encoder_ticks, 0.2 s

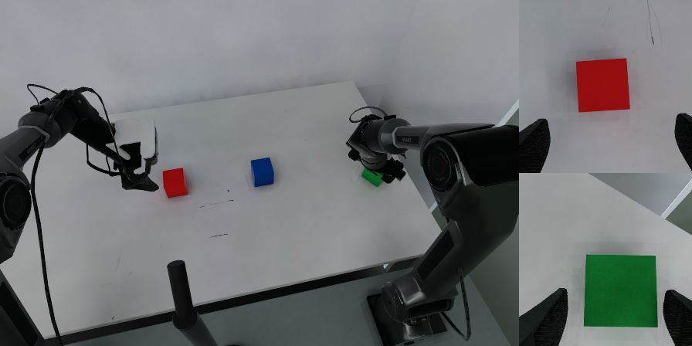R joints 1 98 -47 -46 38 92, 321 -384 55, 27 -42 -87, -84 -54 0, 72. L joints -9 112 -84 -30 66 96, 381 143 102, 2 -41 -91, -100 1 -3, 94. Camera -107 -14 700, 58 -11 -81, -19 -98 -1
2058,3169,1518,1529,2478,3097,72,1944,3320,1090,1703,2799,3138,94

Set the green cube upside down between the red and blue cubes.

2028,3214,1532,1463,2420,3153,70,1948,3287,1105,1649,2803,3106,93
